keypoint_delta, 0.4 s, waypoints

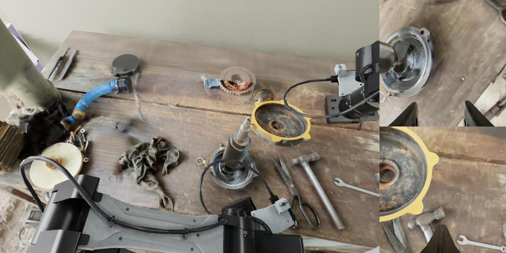R 394 496 358, 19 91 38, 98 -18 -7, 0. L 143 580 135, 31 75 58, 46 42 -78, 41. Camera 709, 0 84 55, 100 0 0

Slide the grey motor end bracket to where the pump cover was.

R500500500500500500500500500 L502496501502499502496493507
